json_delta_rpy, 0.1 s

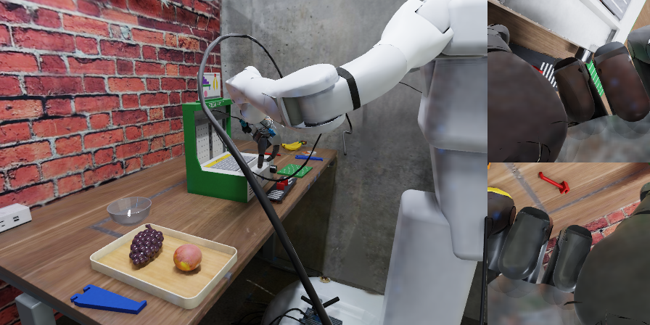R 332 -428 310, 48 55 -68, -67 73 13, 74, tips -29 -115 250, -29 -204 251, -3 -137 150, 18 -140 143, 34 -152 127. L 444 66 129, 42 -11 -90, -1 -99 12, 54, tips -51 135 240, -51 199 239, -19 146 142, 0 150 132, 19 159 122. Camera 42 970 418, 45 -85 -28, -88 -47 0

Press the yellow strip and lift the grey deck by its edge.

{"right": {"position": {"x": 2.0, "y": 7.0, "z": -1.3}, "rotation": {"roll": -0.8, "pitch": -1.6, "yaw": 1.1}, "grip": 0.77}, "left": {"position": {"x": 5.9, "y": 6.1, "z": 3.9}, "rotation": {"roll": 0.2, "pitch": 0.8, "yaw": -0.1}, "grip": 0.43, "thumb": {"thumb_x": 1.7, "thumb_y": 3.8, "thumb_z": -0.5}, "index": {"index_x": 1.9, "index_y": -4.7, "index_z": -0.3}}}
